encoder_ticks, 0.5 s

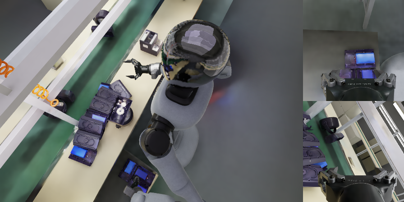R joints -105 58 19 144 -44 -23 -13, 388 -131 1021, 93 29 -24, 35 -44 83, 97. L joints 137 -64 -59 -97 -22 17 26, 47 488 636, 38 -5 -93, -10 -100 2, 89. Camera -23 288 1911, 16 -32 -93, -89 -45 0
858,2705,2265,3689,1544,1785,1901,97,3612,1322,1381,941,1798,2244,2339,89

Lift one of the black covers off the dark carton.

947,2741,2144,3676,1376,1760,1846,85,3521,1353,1443,1065,1814,2280,2330,84
